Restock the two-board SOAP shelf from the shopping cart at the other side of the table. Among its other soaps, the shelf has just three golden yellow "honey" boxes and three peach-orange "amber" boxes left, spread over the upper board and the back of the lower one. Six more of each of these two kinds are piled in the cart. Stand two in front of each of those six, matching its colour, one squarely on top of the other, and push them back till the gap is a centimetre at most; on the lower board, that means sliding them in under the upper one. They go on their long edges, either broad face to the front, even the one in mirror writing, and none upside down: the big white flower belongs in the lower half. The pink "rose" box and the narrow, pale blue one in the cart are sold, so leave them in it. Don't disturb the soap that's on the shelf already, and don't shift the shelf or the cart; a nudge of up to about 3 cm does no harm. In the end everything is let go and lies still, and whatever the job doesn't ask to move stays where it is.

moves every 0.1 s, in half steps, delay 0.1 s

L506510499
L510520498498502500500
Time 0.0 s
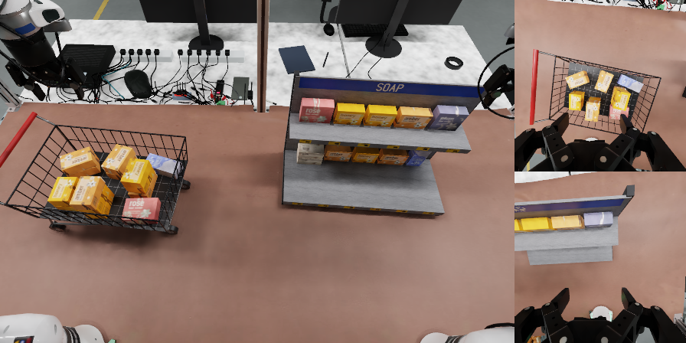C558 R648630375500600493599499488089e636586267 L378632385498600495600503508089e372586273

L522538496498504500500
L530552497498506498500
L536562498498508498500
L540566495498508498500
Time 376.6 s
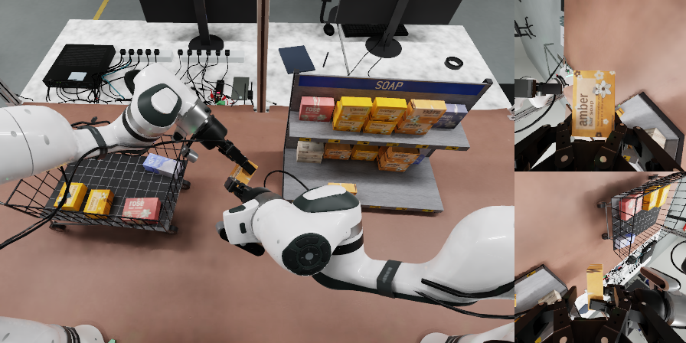C558 R490664341467566567422441521068e616586257 L495672360567566467468566567063e384592287

hold
hold
hold
hold
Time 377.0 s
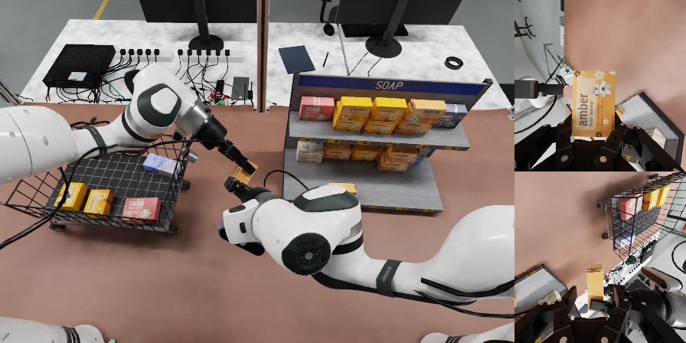C558 R490664341467566567422441521068e616586257 L495672360567566467468566568063e384592287

hold
hold
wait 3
R497508507
R492516514498502500500
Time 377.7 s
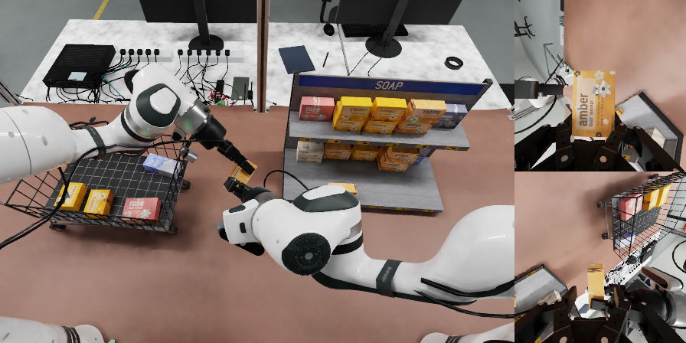C558 R490664341467566567422441521068e615587258 L495672360567566467467566568063e384592287

R487528527
R480538536
R477544541
R475546541
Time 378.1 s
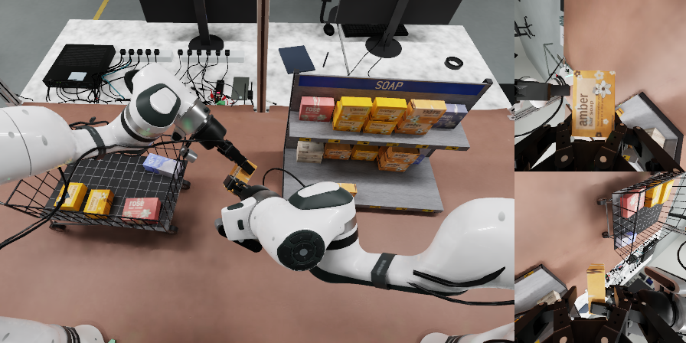C558 R489667345468566568422441521068e614588261 L495672360567566467467566568063e384592287

R476540537
R477534533
R482524526
R487518519
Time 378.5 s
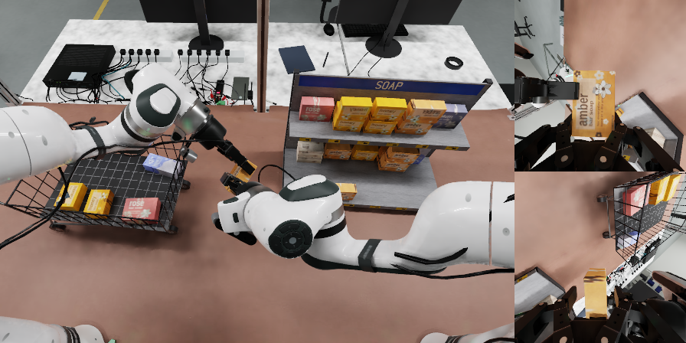C558 R486673350468567567422441522068e610590269 L495672360567566467467566568063e384592287

R492510510500500500460
R496504503500500500460
R498500500502500500460
R500498498502500500460
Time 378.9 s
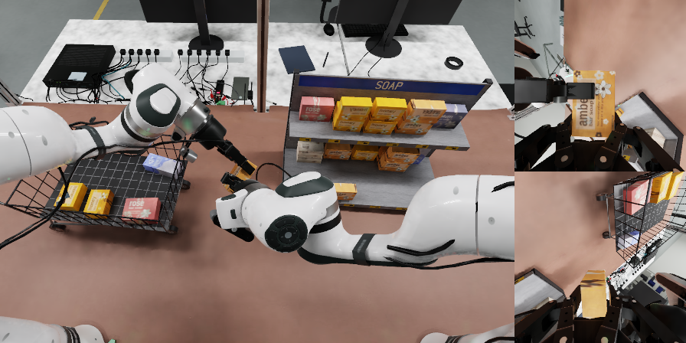C558 R485675352468567567423441522042e609592272 L495672360567566467467566568063e384592287

R497496496502500500465
R497496496502500500466
R497496496502500500466
R497496496
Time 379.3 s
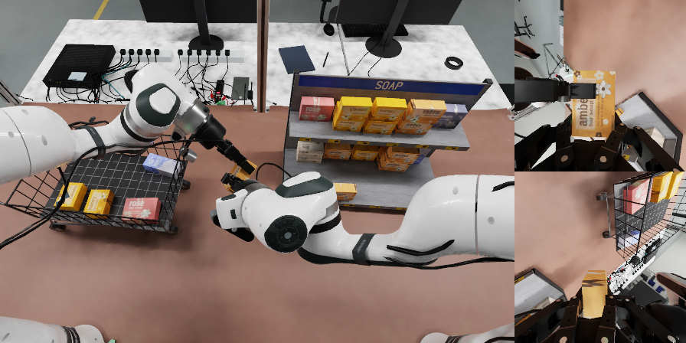C558 R485675353468567567423441522034e609592272 L494672360567566468467566568063e384592287

R497496496
R497496496
R497496496
R497496496 L502502500498500500526
R497496496 L502500500498500500526
R499496496 L502500500498500500526
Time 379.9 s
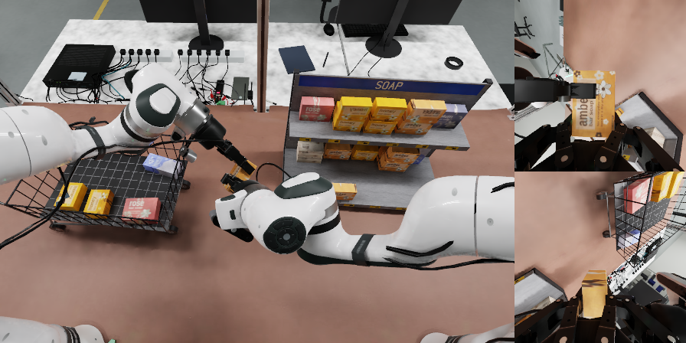C558 R485676352469567568423441523034e608592272 L494672360567566467468566568067e384592287

L502500500498500500517
R505498503
R507498505
R507498505
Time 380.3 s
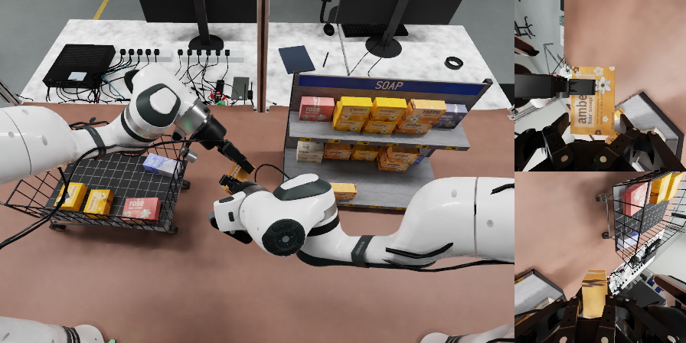C558 R484675352468567567423441522034e608592271 L495672360568566467468566568089e384592287

R507498505
R507498505
R507498505
R505498503
R504498501
R512506498 L487490508
R521514494 L474476515
R540524495492504501490 L458464524500502502500
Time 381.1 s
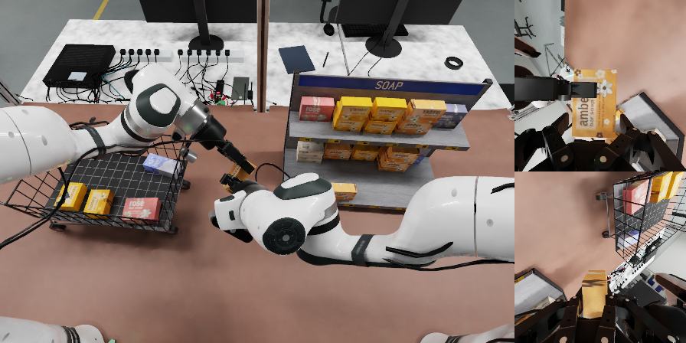C558 R484675352468566568423441522034e608592272 L495671359567566467468567567089e384592287

R560534495487510504490 L444456528
R575532501481516506490 L429464525509508503500
R591528506475522507490 L418478519515514503500
R595520507473524507490 L408498510523524504500
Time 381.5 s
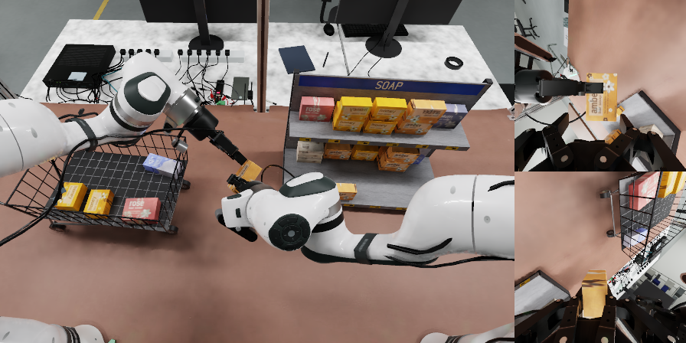C558 R490680354471570566425441529034e609591272 L489666363568565465470568567089e382592287

R597514507473524507490 L405512505527530505500
R596514505473522507490 L403522503529532505500
R594516505473522507490 L405526501529532505500
R594518505473522507490 L402528499529532505500
